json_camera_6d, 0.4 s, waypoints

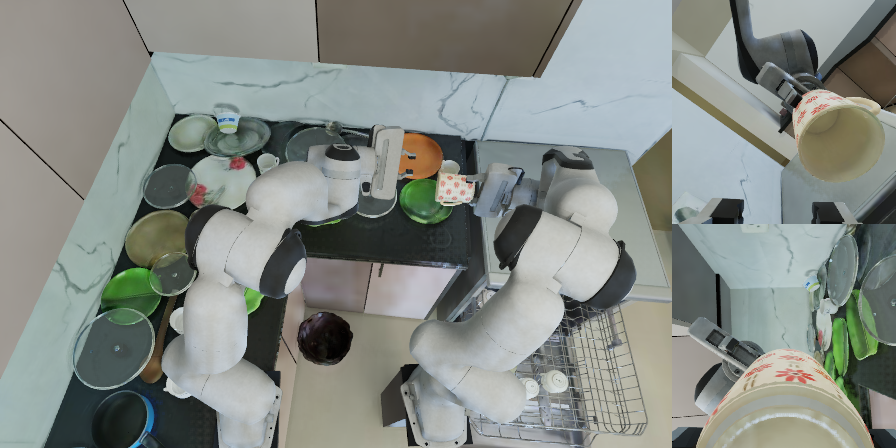R 365 -96 1130, -98 -10 15, 8 54 84, 74. L 205 -165 1123, 99 1 17, -8 90 43, 33. Camera 1250, -1 -48 -88
{"right": {"position": [0.365, -0.096, 1.130], "rotation": [0.165, -0.837, 0.522, 0.076, 0.539, 0.839], "gripper": 0.074}, "left": {"position": [0.205, -0.165, 1.123], "rotation": [0.147, 0.436, -0.888, -0.085, 0.900, 0.427], "gripper": 0.033}}

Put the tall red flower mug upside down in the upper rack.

{"right": {"position": [0.532, -0.033, 1.152], "rotation": [0.494, -0.580, 0.647, 0.256, 0.809, 0.530], "gripper": 0.033}, "left": {"position": [0.173, -0.164, 1.123], "rotation": [0.170, 0.442, -0.881, -0.100, 0.897, 0.431], "gripper": 0.034}}
